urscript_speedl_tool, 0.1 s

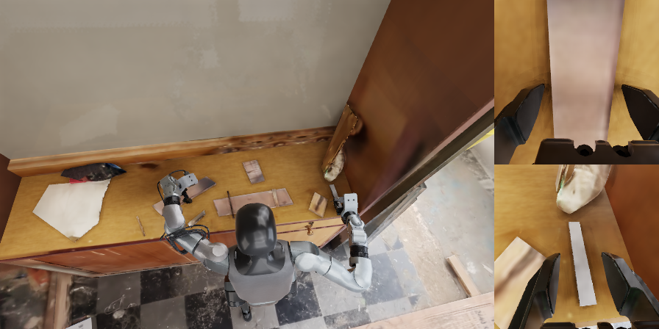R 373 1041 391, -3 53 85, 100 0 4, 41. L -301 1079 435, 17 98 11, 54 0 -84, 80. Camera 1907, -2 88 48, 100 2 0

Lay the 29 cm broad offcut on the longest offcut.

speedl(in_tool([0.000, 0.000, 0.000, 0.00, 0.00, 0.00]), a=5) # right
rq_move(124) # right
speedl(in_tool([-0.003, 0.001, 0.003, -0.03, -0.01, 0.00]), a=5) # left
rq_move(128) # left
